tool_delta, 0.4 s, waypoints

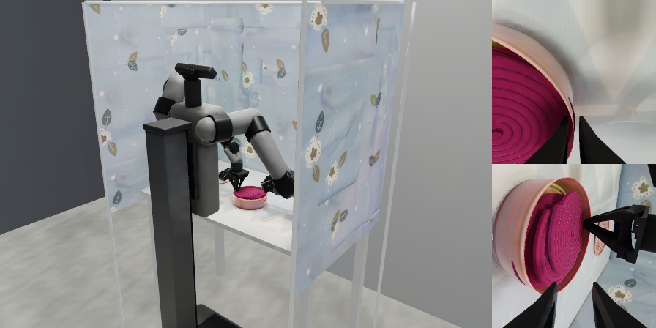R 85 741 1754, -67 49 56, -37 -87 32, 30. L -42 798 1851, 1 100 -1, -76 1 65, 9. Camera 852, 0 34 94, 100 0 0

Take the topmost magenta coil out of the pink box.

R500500500500500500501 L501501505500500500501
